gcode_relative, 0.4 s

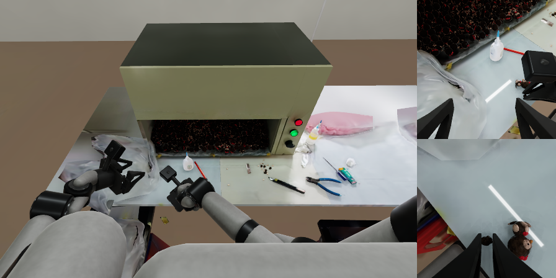R 443 178 21, 36 43 -82, 75 -66 -1, 11. L 456 295 173, 66 -53 -53, -64 -77 -1, 63. Base. Camera 66 57 717, 69 0 -72, 0 -100 -1

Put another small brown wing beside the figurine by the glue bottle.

T1 G91 G1 X-0.4 Y0.1 Z-5.3 A-0.1 B0.1 C0.0 S23.7
T2 G91 G1 X0.0 Y0.0 Z0.0 A0.0 B0.0 C0.0 S64.3
